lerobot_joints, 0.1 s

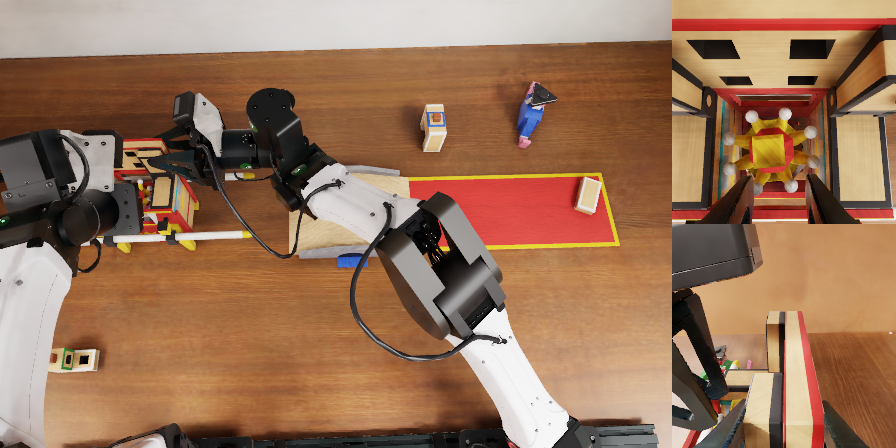R joints 40 144 109 35 -50 0, 416 270 198, -1 100 -1, 100 1 -2, 31. L joints 14 80 60 -36 8 12, 358 321 169, 55 0 -83, 1 -100 1, 27. Camera 66 30 793, 36 -1 -93, -3 -100 0
{"right_j1.pos": 40.2, "right_j2.pos": 144.4, "right_j3.pos": 108.5, "right_j4.pos": 35.3, "right_j5.pos": -50.5, "right_j6.pos": 0.0, "right_grip.pos": 33, "left_j1.pos": 14.0, "left_j2.pos": 80.4, "left_j3.pos": 60.1, "left_j4.pos": -35.5, "left_j5.pos": 7.7, "left_j6.pos": 11.8, "left_grip.pos": 28}

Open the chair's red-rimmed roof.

{"right_j1.pos": 40.2, "right_j2.pos": 144.4, "right_j3.pos": 108.5, "right_j4.pos": 35.3, "right_j5.pos": -50.5, "right_j6.pos": 0.0, "right_grip.pos": 0, "left_j1.pos": 15.3, "left_j2.pos": 77.5, "left_j3.pos": 62.8, "left_j4.pos": -39.3, "left_j5.pos": 9.0, "left_j6.pos": 12.5, "left_grip.pos": 29}
